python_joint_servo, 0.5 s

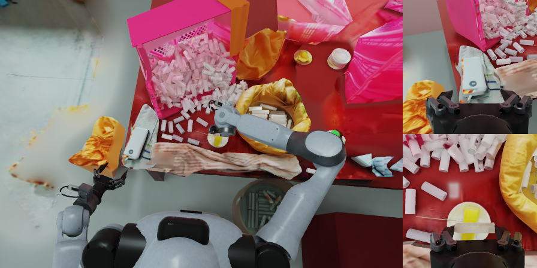R joints -146 -61 93 92 162 -21 55, 506 -93 78, 16 0 -99, -1 -100 0, 75. L joints 121 -71 -72 -136 -26 30 29, 293 341 145, 78 -20 -60, -26 -97 -2, 90. Camera 59 -27 1273, 34 2 -94, 8 -100 1
right.servo_j([-2.547, -1.060, 1.615, 1.613, 2.836, -0.367, 0.957])
right.gripper.move(0.075)
left.servo_j([2.117, -1.238, -1.257, -2.375, -0.446, 0.520, 0.504])
left.gripper.move(0.090)

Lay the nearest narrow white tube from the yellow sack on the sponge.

right.servo_j([-2.638, -1.059, 1.699, 1.594, 2.778, -0.362, 1.005])
right.gripper.move(0.064)
